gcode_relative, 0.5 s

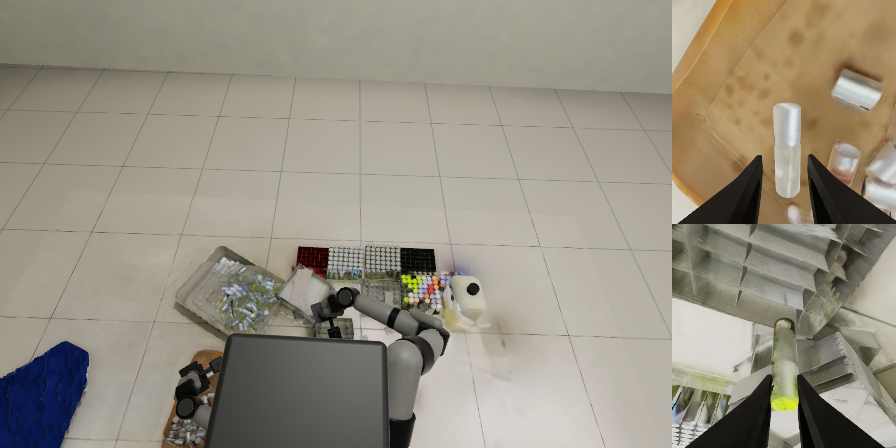R 373 27 118, 24 9 -97, -38 93 -1, 17. L 140 450 39, 30 3 -95, -78 -57 -26, 31. Camera -159 -18 1471, 57 2 -82, 5 -100 2

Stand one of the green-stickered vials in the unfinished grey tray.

T1 G91 G1 X7.3 Y-0.3 Z2.9 A-0.4 B-1.0 C-0.1 S10.4
T2 G91 G1 X0.0 Y0.0 Z0.0 A0.0 B0.0 C0.0 S32.2
